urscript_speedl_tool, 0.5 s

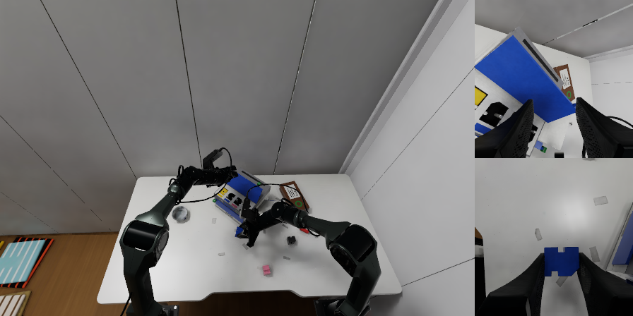R 31 860 367, -63 78 0, 19 15 97, 34. L -9 734 555, 65 59 47, 67 -74 -1, 43. Camera 985, 1 74 67, 100 -2 0

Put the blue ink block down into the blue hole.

speedl(in_tool([0.137, 0.106, -0.200, 0.00, 0.73, 1.12]), a=5) # right
rq_move(196) # right
speedl(in_tool([-0.051, 0.088, -0.053, -0.30, -0.35, -1.31]), a=5) # left
rq_move(141) # left
